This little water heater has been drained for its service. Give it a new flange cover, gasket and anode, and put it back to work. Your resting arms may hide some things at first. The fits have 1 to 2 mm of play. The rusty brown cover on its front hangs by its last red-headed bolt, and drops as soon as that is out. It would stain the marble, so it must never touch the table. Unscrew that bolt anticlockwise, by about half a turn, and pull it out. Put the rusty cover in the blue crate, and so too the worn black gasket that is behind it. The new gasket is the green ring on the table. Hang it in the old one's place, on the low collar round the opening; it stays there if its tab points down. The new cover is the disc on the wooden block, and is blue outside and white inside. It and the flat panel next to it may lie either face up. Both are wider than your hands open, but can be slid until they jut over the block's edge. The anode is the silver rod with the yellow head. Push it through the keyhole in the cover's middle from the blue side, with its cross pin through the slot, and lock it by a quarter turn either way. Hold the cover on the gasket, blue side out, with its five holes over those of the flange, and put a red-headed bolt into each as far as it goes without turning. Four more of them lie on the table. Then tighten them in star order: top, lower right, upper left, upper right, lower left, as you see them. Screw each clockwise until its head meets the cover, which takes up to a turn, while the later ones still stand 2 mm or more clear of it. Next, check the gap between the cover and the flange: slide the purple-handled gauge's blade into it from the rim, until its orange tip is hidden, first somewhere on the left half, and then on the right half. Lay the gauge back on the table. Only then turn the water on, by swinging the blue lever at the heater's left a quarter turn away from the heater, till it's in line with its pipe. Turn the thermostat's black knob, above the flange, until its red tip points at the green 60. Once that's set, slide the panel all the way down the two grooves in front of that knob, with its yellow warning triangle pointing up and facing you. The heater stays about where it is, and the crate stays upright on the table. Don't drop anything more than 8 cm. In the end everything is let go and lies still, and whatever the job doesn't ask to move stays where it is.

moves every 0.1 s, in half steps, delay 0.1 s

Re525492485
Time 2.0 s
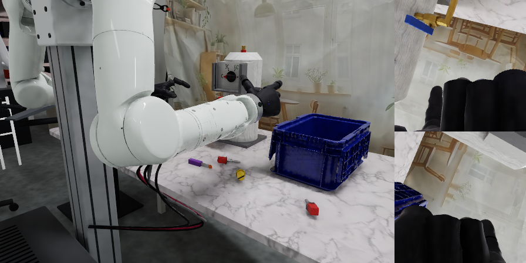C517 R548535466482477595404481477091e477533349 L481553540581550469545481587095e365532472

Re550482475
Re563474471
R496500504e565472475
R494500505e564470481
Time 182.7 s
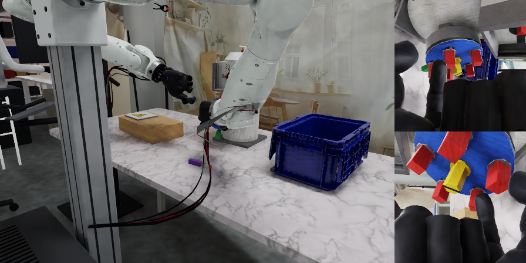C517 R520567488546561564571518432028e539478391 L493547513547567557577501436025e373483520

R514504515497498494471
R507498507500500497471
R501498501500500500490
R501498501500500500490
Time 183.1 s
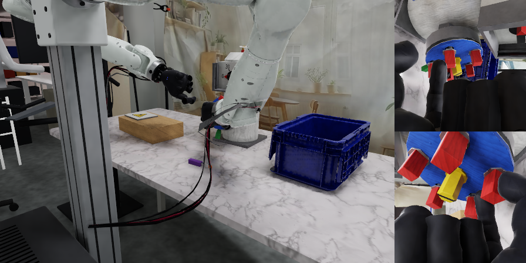C517 R522568490547562563572515432015e538478393 L493547513547567557577501436025e373483520

R503498503501500499490
R503498506518510519490
R504500507533520538490
R505500506539524545490e479602460
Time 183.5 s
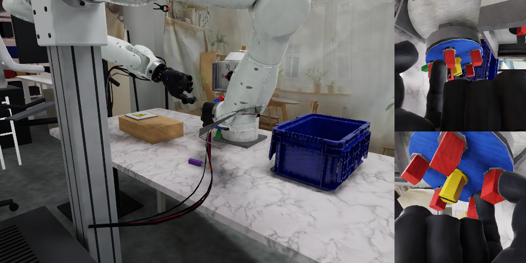C517 R522568490544561566567527431015e538483391 L493547513547567557577501436025e373483520

R505500506541524547490e468610456
R507498504542526548490
R507500504541526547490
R507502502523516528521
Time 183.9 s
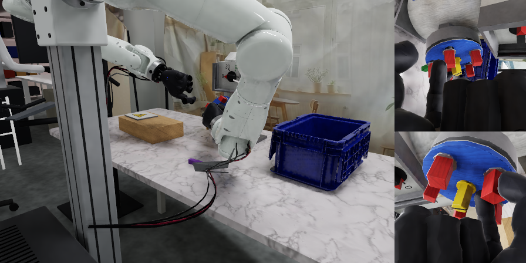C517 R522568491535554577541565436015e532501385 L493547513547567557577501436025e373483520

R508502500507508510521
R507500502500502500514
hold
hold
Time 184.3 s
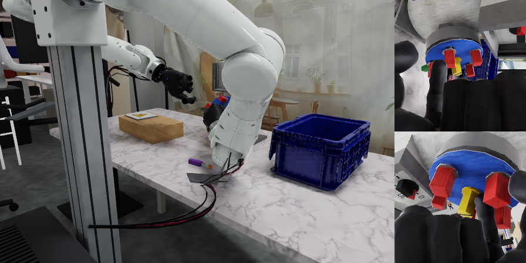C517 R523567491535551579532572439028e527509382 L493547513547567557577501436025e373483520

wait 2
R486494483
R473486468
R476488471478488477500
R485490484458476452500
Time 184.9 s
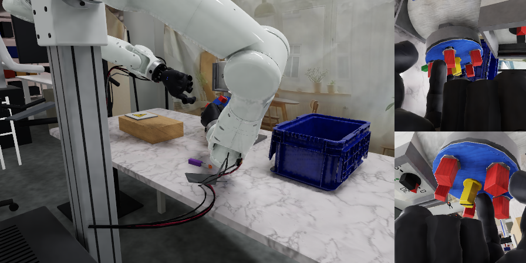C517 R519567487535553577536568437028e529507378 L493547513547567557577501436025e373483520

R503484497451472439500e543418470
R501484501451470439500e531430477
R503482506453472440500
R503480509454470439500
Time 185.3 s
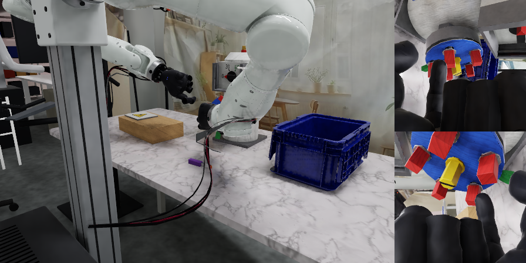C517 R519568485546562564569520431028e536492374 L493547513547567557577501436025e373483520

R500484506451470439500
R498486507451470439500
R494486508451468439500
R497490506448468439500
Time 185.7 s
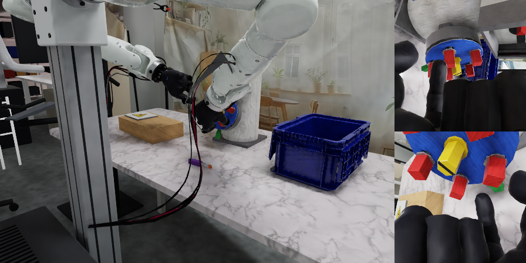C517 R520567486561560552578463450028e540480382 L493547513547567557577501436025e373483520

R497490506472480464500
R501492507493494490500
R504502496
hold
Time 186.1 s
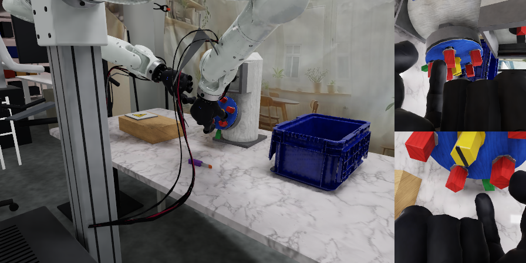C517 R519565487567555549573440467028e539473393 L493547513547567557577501436025e373483520

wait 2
R508504506499498499500
R515508516
R520510522500500497500
R520512522499500496500
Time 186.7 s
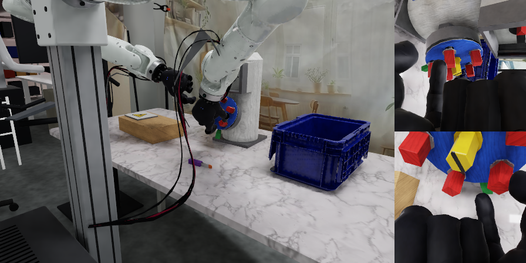C517 R521566488567555549573439468028e539473395 L493547513547567557577501436025e373483520

R511510512499498499470
R504504504500500500470
R501504499500500500489
R499504499500500500489
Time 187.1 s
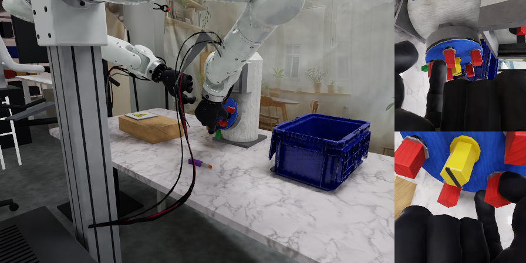C517 R523567491568554549572438468015e538475396 L493547513547567557577501436025e373483520

R499502499500500500489
R501504501518510522490
R503504503535520544490
R503506503543526552490
R503506503543528552490
R503506500543528552490
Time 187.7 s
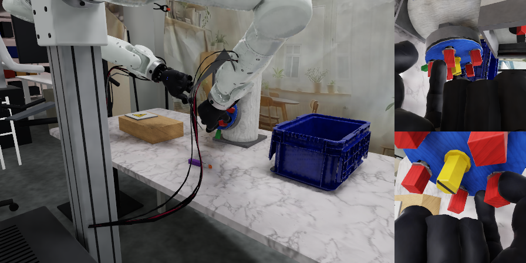C517 R523567491558560555580472447015e539482386 L493547513547567557577501436025e373483520

R503506500543526552490
R503506500543526552490
R504508499543526552490
R503508500543526552490
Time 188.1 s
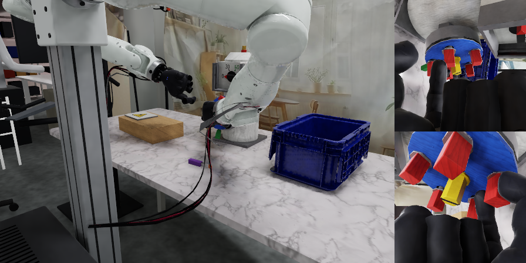C517 R523567491545561566570522432015e536494378 L493547513547567557577501436025e373483520

R503508500542526551490
R503508500541526552490
R503508500541526552490e429598495
R501508499524516529490e449566493
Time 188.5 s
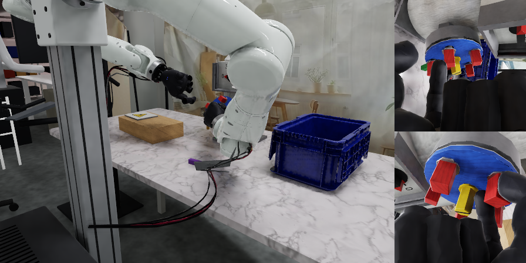C517 R523567492535553577541565436015e529507378 L493547513547567557577501436025e373483520

R504508499507508510490
R503506500
R503506500
R503506500
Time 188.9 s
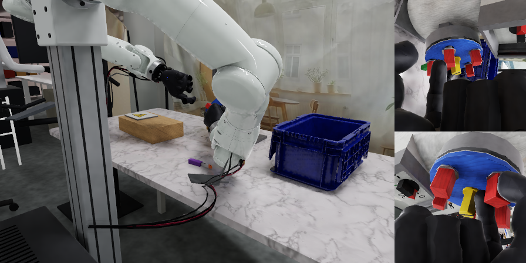C517 R523567492534550579533573440014e523514377 L493547513547567557577501436025e373483520

R503506500
R503506500
R503506500
R503506500499502501521
R503506500499502501521
R503506500499502501514
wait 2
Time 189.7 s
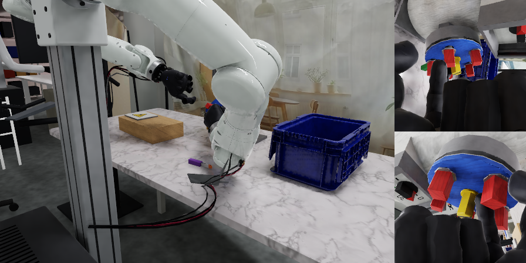C517 R523568492535551579532572439028e523514377 L493547513547567557577501436025e373483520

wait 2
R485490487
R471480472
R470484473478486474500
R479492484457472448500e547432459
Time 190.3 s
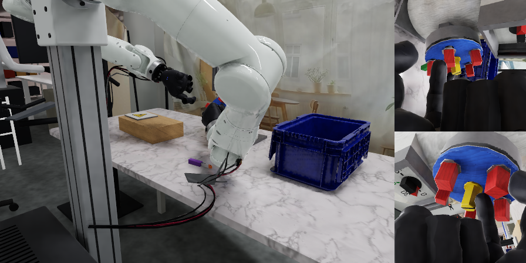C517 R520567488536553577535569436028e525511374 L493547513547567557577501436025e373483520

R500482497450470437500e546424470
R504478504451470439500
R501478510451468436500
R500484506450468435500
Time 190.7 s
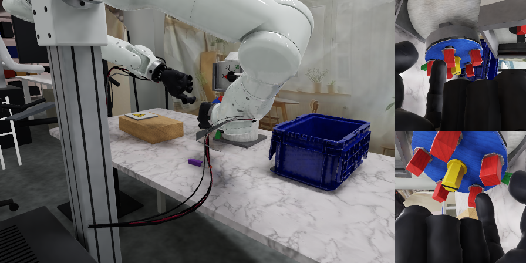C517 R519568487546562563570519431028e534498370 L493547513547567557577501436025e373483520

R498482507450468437500
R497484508450466437500
R497486508450466437500
R498488507448468436500
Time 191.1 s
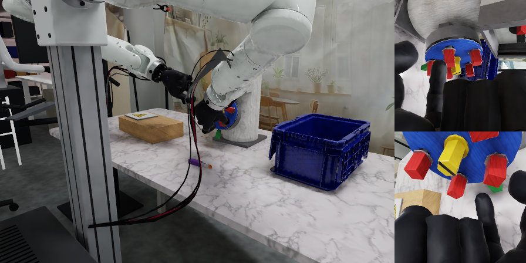C517 R520567487562560551578460453028e538487380 L493547513547567557577501436026e373483520

R498490507470480462500
R498492507495492488500e498494515
R507502496e500506492
R500502497
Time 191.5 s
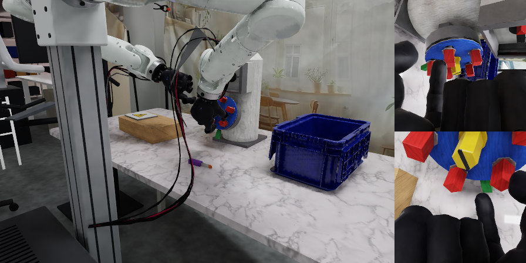C517 R520566488569554549571436470028e538481391 L493547513547567557577501436026e373483520

hold
hold
R507504504
R514508512
R521510519
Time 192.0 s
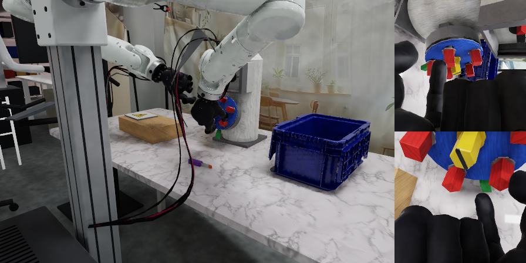C517 R520566488568554549571437470028e538482391 L493547513547567557577501436026e373483520

R519512518
R514508509499502501470
R507504502499502501470
R500502500500500500489
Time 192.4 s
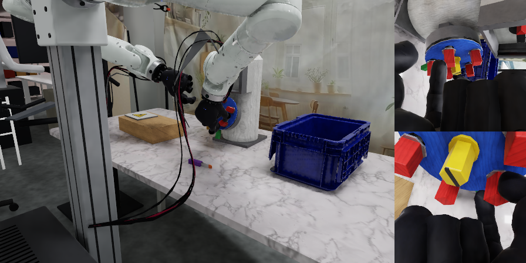C517 R523567491568554549571437470015e538482393 L493547513547567557577501436026e373483520

R500502500500500500489
R500502500500500500490
R503502503518510522490
R504504504538522544490
R504504502546526553490
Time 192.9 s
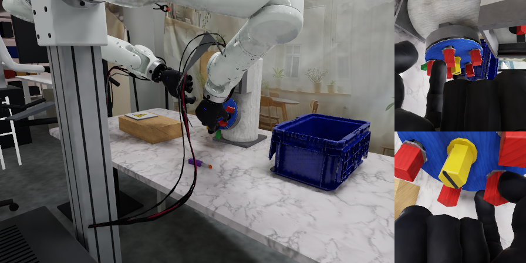C517 R523567491565557550576448462015e538484389 L493547513547567557577501436026e373483520

R504504502546528553490
R504504502543528552490
R506504500543528552490
R506504500543528552490
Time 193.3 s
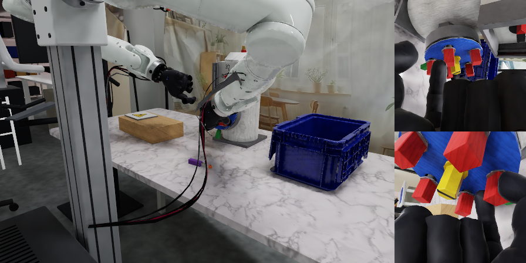C517 R523568492551562560578495438015e536494376 L493547513547567557577501436026e373483520

R506504500543528552490
R500500500500500500490
R500500500500500500491
R500494500508506509492
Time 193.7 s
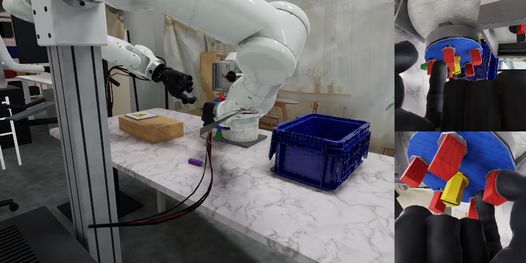C517 R523568492545561565570521432013e533500373 L493547513547567557577501436026e373483520

R501498499508504509492
hold
hold
hold
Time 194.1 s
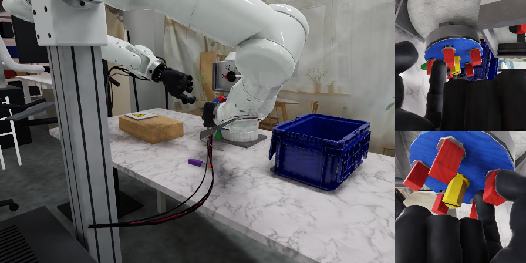C517 R523568492544561566568526431013e532501373 L493547513547567557577501436026e373482520

hold
R500498500500500500522 L498458477503502506500
R500498500500500500522 L496414455504504513500
R500498500500500500515 L502400452509514519500
L503418462515522525500
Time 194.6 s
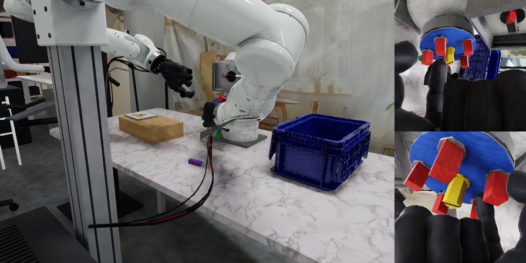C517 R523568492544561566568526431026e532501373 L492539507543570557575508434026e373479521

L508456473519528535500
L513482479523532539500
R488488481 L529522487526522539500
R473480462 L540550487526512536500
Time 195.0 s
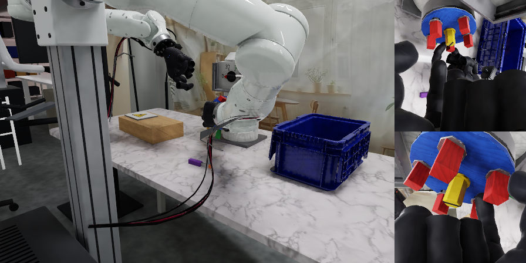C517 R523567491544561566567526431027e533500372 L493533502535572559556535425026e385472523

R493468449490494498500 L552580482526504531500
R516462444482488498500 L560596485526496525500
R554444447479488495500 L551582496518496516500
R564440448476486495500 L539558507508498509500
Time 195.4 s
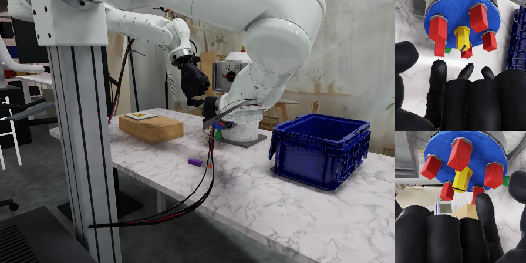C517 R523561480541567562571519432027e535493363 L503547500522566571546557432026e408473520

R581434455476490495500 L522526515504498504500e537484487
R589432461476494498500 L508510503e521474494
R593434465476496501500 L503500506
R599436468474498502500
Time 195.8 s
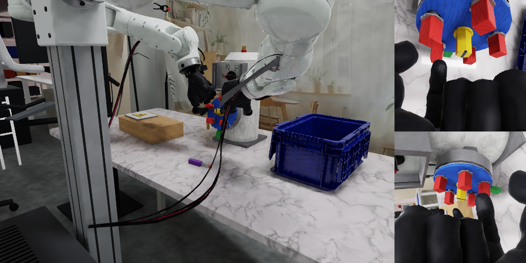C517 R538550470536578551577506436027e537482356 L507552501519565573544561434026e416472518

R563460485486502500500
R528480501 Le504488499
Le504488499
hold
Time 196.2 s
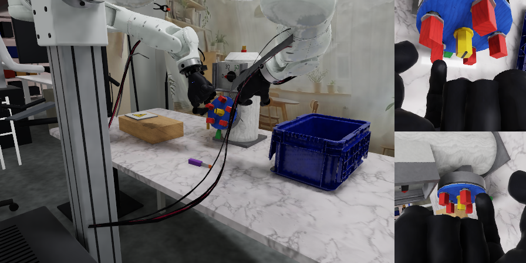C517 R548544467536582544576501435027e537478356 L507553501519565573544561434026e416471518

hold
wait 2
L508504506496498496500
L516506515493496493500
L518510522492494491500
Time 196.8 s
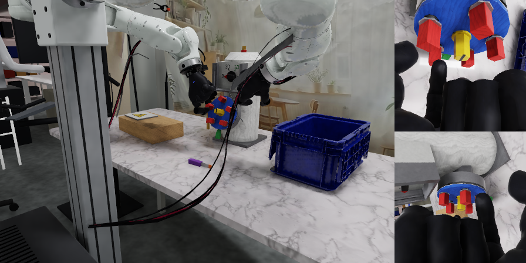C517 R548543467536582544576501435027e537478356 L508553502520566572546559433026e416471518

L519510526492494488500
L509506516495496494473
L500504508499498499473
L499500501500500500488
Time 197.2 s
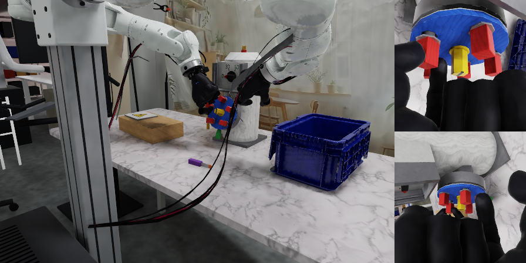C517 R548544467536582544576501435027e537478356 L511554505522568570551553432016e416472517

L499500501500500500488
L499500501500500500488
L500500503518510522490
L501502504537520545490
L503502503529514534518e578454457
L503500503511504509518e530476483
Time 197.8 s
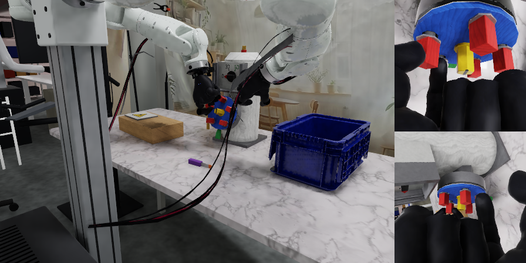C517 R548544467536582544576501435027e537478356 L511554505517561577535570437016e425468514

L498502504503502500513
hold
hold
hold
